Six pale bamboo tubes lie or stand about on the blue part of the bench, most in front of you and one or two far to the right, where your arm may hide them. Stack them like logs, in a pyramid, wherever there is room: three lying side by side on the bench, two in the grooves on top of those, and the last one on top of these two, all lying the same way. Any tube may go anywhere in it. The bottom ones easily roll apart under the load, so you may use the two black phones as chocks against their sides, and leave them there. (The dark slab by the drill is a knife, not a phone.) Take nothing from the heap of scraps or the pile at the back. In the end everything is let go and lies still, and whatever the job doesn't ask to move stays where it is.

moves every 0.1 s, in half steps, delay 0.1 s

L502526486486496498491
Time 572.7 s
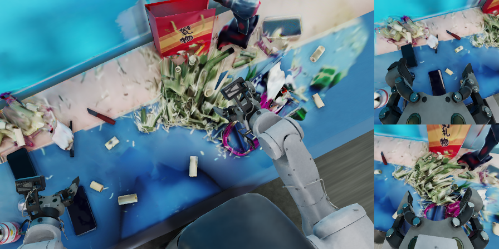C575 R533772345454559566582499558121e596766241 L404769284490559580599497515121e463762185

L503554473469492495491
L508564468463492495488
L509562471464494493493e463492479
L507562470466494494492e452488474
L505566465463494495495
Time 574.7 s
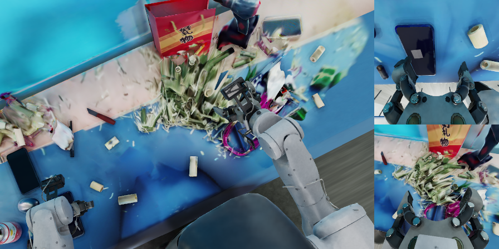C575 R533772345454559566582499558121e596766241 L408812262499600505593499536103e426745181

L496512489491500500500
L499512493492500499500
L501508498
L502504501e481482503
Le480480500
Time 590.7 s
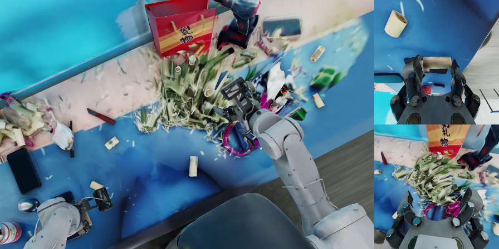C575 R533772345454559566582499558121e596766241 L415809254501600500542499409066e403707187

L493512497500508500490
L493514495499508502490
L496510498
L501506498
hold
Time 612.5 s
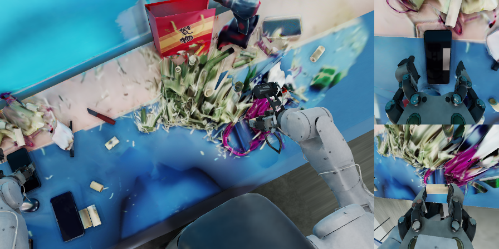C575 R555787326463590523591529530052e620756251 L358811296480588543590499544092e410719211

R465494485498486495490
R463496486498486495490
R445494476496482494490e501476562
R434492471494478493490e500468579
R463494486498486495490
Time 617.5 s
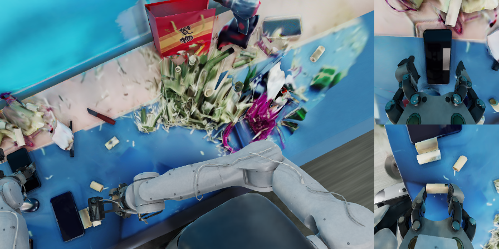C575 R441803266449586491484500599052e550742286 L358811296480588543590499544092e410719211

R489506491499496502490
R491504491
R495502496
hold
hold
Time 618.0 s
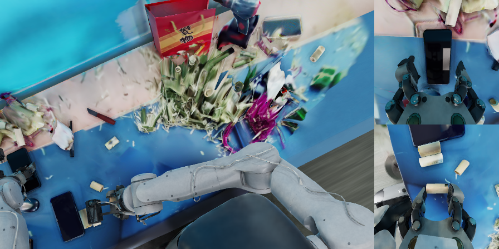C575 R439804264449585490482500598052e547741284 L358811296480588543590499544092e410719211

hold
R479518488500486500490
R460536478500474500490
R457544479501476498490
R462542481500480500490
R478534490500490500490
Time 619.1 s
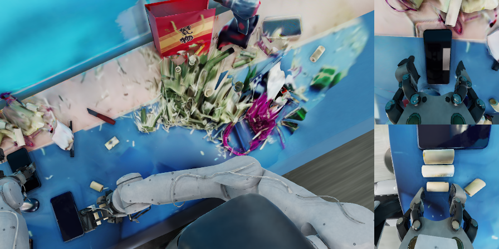C575 R430815259451585481464500593062e536739276 L358811296480588543590499544092e410719211

hold
R501502503
R501478503
R501452503
R498434505
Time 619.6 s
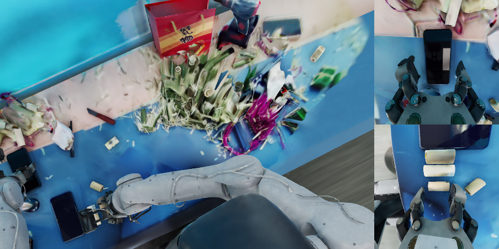C575 R431812259452585481464501593062e537739277 L358811296480588543590499544092e410719211

R498434505
R498460505
R498484505
R502498505
R500498504
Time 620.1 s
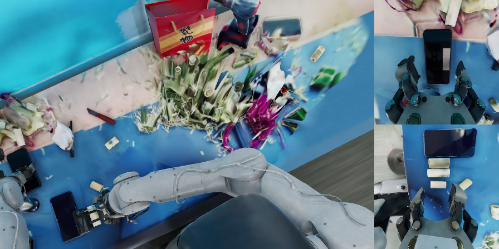C575 R431803259451585481463500593062e539737281 L358811296480588543590499544092e411719211

hold
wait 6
R525494518500510500500 L501508503
R548486535500518500500 L502514505
R560488542499520502500 L503520503500498500500
R562488543499522502494 L500516500
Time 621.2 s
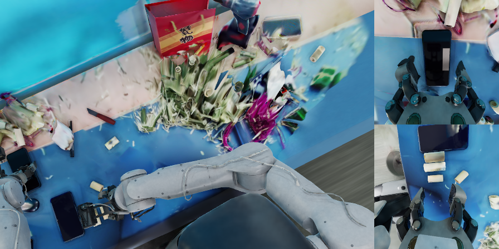C575 R436800264449585485472500596062e545738285 L358813297480588543590499544092e411720212

R564488544500522500494 L501514498
R562488543500520500500 L500510500
R560488542500520500500 L500510500
R562488543499522502500e569520511 L498508499
R560488542499522502500e567520506 L499508497
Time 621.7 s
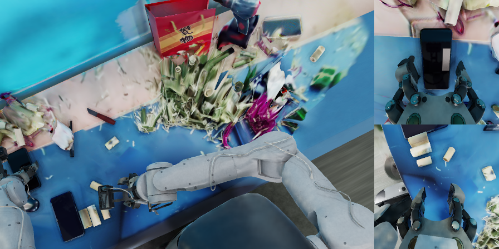C575 R450796274447585495491500600057e561741292 L358816297480588543589499545092e413721214

R563492541500522500495 L499506497498500499466
R564492544500522500495 L501504498498500499466
R562492543500522500500 L498500499500500500477
R561494545502522501500 L500500500500500500485
R562494543502522501500 L500500500500500500485
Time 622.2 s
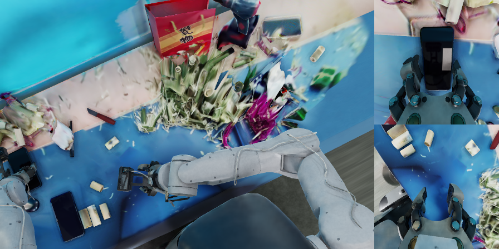C575 R465793285446584506511500599052e576744294 L358817297480588543589499545074e414722215

R564496544500522500500 L500500500500500500485
R564496544500522500500e563508491
R566498544500524500500e562508488
R563500541499522502500
R563500541500522500500
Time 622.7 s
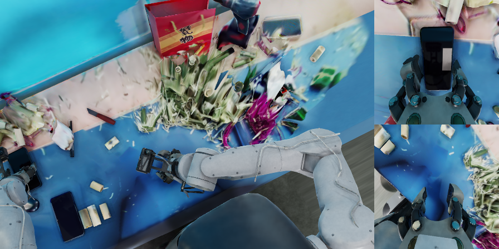C575 R480792295448584516530500595052e590744293 L358817297480588543589499545074e414722215

R564500544502524501500
R562502543502522501500
R564504544500522500500
R566502544500524500500
R565502542500522500500
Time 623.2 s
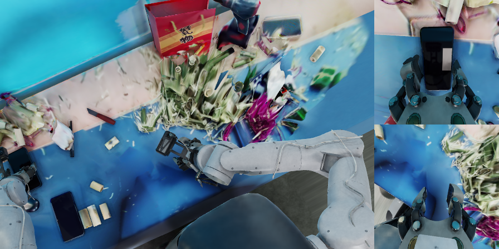C575 R494791306451583527549500587052e603743291 L358817297480588543589499545074e414722215

R563504541500522500500e548498475
R564504544500524500500e547500473
R564504539500522500500
R564502539502522501500
R566502543502524501500
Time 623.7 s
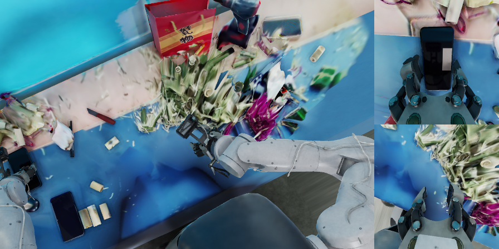C575 R509791317457583536565501576052e614741287 L358817297480588543589499545074e414722215

R565504542501522498500
R565502542501522498500e533498475
R564500544500524500500e531500470
R564504539500524500500
R564504539500522500500
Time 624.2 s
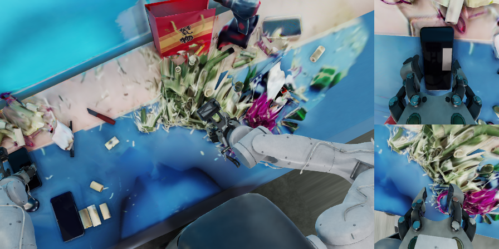C575 R524791328465582545579500561052e622739282 L358817297480588543589499545074e414722215

R565504542501522498500
R564502544501524498500
R565502542500522500500e520502474
R566502543502522501500e517506471
R565506540501524498500
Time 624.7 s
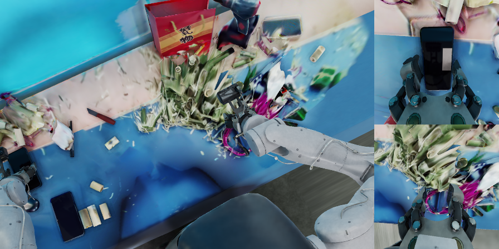C575 R539791338474582551590501544052e628737278 L358817297480588543589499545074e414722215

R562506538501524498500
R562502543500522500500
R565502542500522500500e507508479
R566502543503524499500e502516477
R562506538500524500500
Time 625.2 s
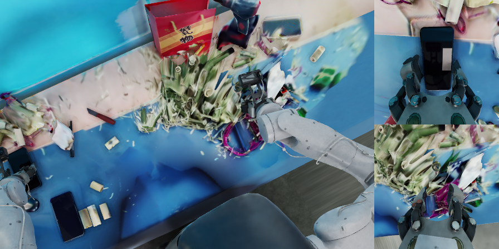C575 R554791349485581556597500525052e631737274 L358817297480588543589499545074e414722215

R560506538500522500500
R560502542500522500500
R563504541501524498500e490520487
R562502543501524498500e485526485
R555508538501522503500
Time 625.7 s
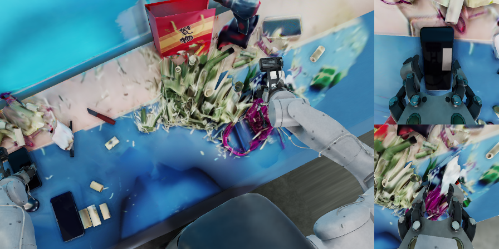C575 R570791360498581559600499505052e631740272 L358817297480588543589499545074e414722215

R559510539502522501500
R559512539500522500500
R556510540500524500500e472526499
R557508543502524501500e466532498
R553514539501522503500
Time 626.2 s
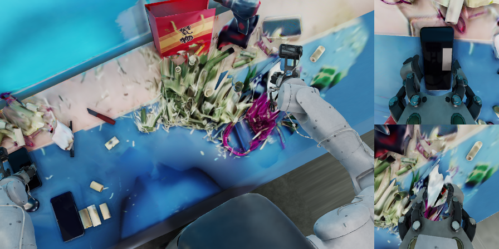C575 R585793370510580559599499485052e627744271 L358817297480588543589499545074e414722215

R555518540500522500500
R557516543500522500500
R556516542502522501500e458524510
R556518540502522501500e451528511
R551526538499524502500
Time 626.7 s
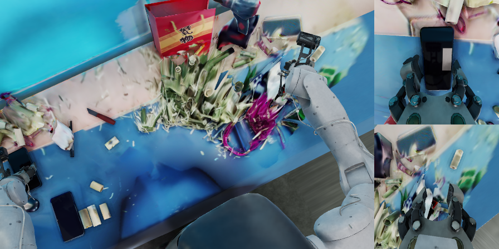C575 R600797380521580557594499466052e619748274 L358817297480588543589499545074e414722215

R551524538500522500500
R552520541502522501500
R555522540502522501500e449506530
R549520537500520500500e448502534
R523516521499512502500
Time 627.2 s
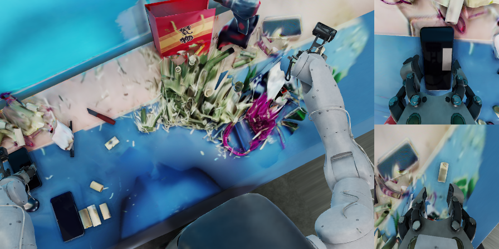C575 R614803389532579552586499448052e609750280 L358817297480588543589499545074e414722215

R520512520500508500500
R525510522502510501500
R524510519500510500500
R517508516500508500500
R512508512e473496516
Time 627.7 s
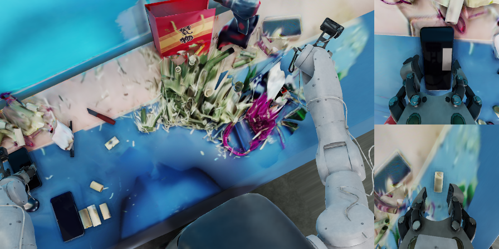C575 R620806394536580549580500440052e603748286 L358817297480588543589499545074e414722215

R510506511500504500500e475498513
R506508507501506503500
R507504510
R508504508500504500500
R508504508
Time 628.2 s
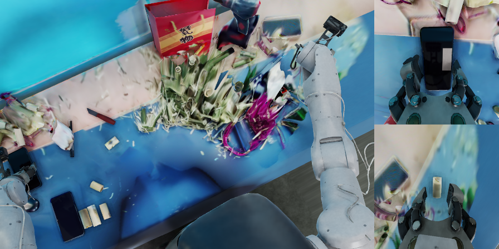C575 R623807397538579548578500437052e599747289 L358817297480588543589499545074e414722215

R506502507
R503500503
hold
hold
hold
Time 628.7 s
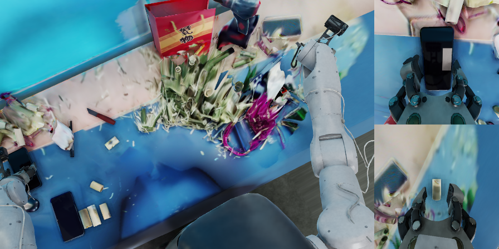C575 R624808397539579547577500436052e598745291 L358817297480588543589499545074e413722215

L500492500
L500484500
L498456495
L499434488
L496450494
L499478502
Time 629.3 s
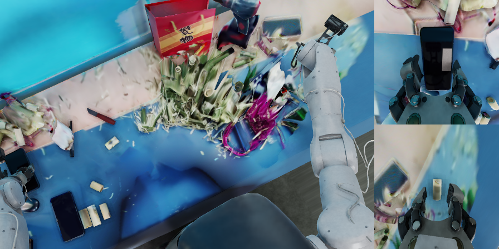C575 R624808397538579547577500436052e598745291 L359809295480588542589499545074e409718209

L501494503
L497496501
L494496499
L496496500
L497496501
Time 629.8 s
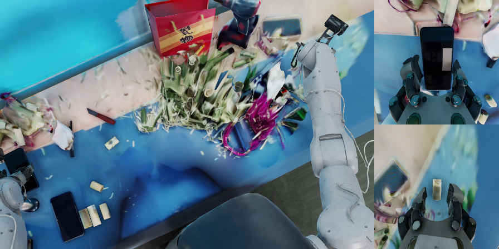C575 R624808397539579547577500436052e598745291 L359808295480588542590499544074e409717207

L497496501
L496496500
L496496500
L496496500
L496496500
L496496500
L497496501
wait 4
L528494495500514500490
L556490488500528500490
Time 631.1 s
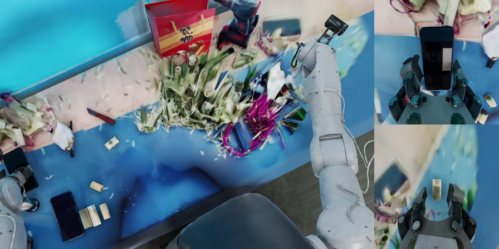C575 R624808397539579547577500436052e598745291 L360807296481588543590499543074e408716206

L569492478500534500490
L570496476500534500490
L570498476499534502490
L571498479497536501490
L571500477498536499490
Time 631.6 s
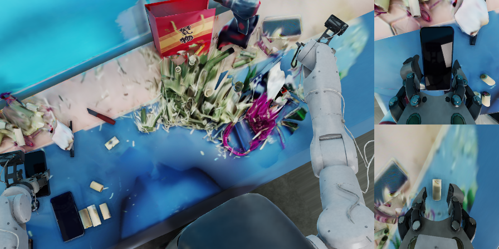C575 R624808397539579547577500436052e598745291 L377805292493588547599499516074e405712196

L569498478500534500490
L569500478500534500490
L571502477498534499490
L571502477498534499490
L571502479500534500490e501504478
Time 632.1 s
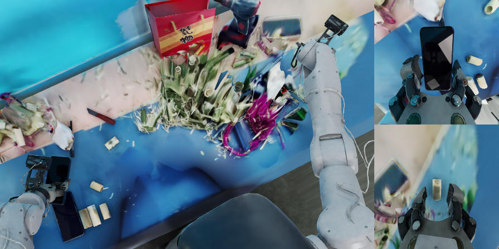C575 R624808397539579547577500436052e598745291 L394804286508588547599499485074e403709190

L570502481500534500490e502506481
L571504479500534500490
L571502479500534500490
L571504477500534500490
L571504477500536500490
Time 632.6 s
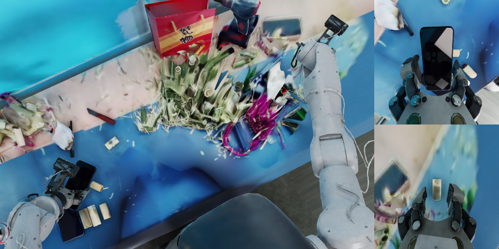C575 R624808397539579547577500436052e598745291 L412804282522588542590499455074e403709186

L571504477498536499490
L571504479498534499490
L572504481500534500490
L576506481500536500490
L576506481500536500490
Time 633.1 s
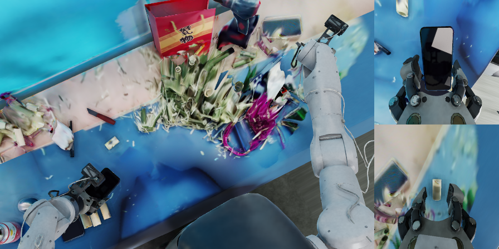C575 R624808397539579547577500436052e598745291 L429805276533588533572499430074e404709187

L575508483500534500490
L574510482501534498490
L547506488501522498490
L540508489498518499490
L541512487498520499490
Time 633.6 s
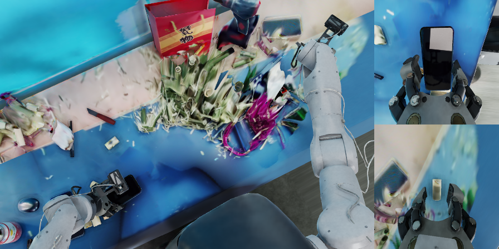C575 R624808397539579547577500436052e598745291 L443806272540588524552500415074e404711189

L547512488500520500490
L531508490500514500490
L524512491498510499490
L520516494498508499490
L518518493500508500490
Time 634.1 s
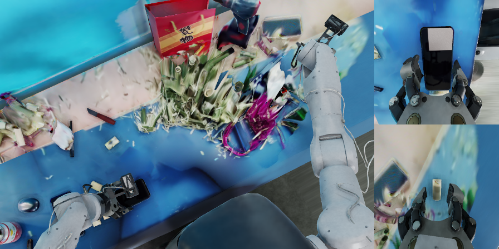C575 R624808397539579547577500436052e598745291 L450808270543588519541500409074e405713192

L517516492500506500490
L514516493498506499490
L515514496
L513514495500506500490
L511512494
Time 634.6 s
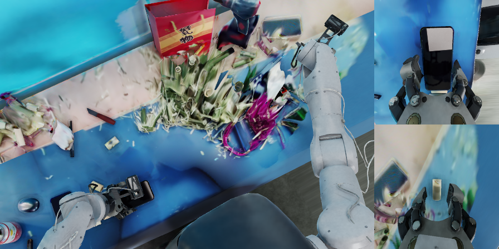C575 R624808397539579547577500436052e598745291 L453811270543588517537500407074e405714194

L509508495
L506506496
L505504498
L503504497
L503504497
L503504497
L505504498
L505504498
L503502497
hold
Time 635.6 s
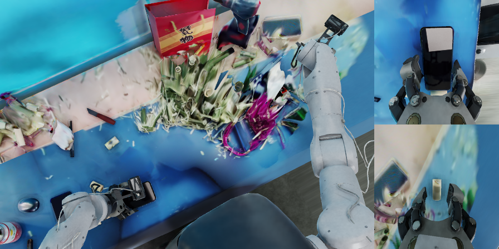C575 R624808397539579547577500436052e598745291 L454812269544588516535500406074e406715194

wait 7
L500512500
L500524500
L491524496
L482514492
L483506495
L483502495
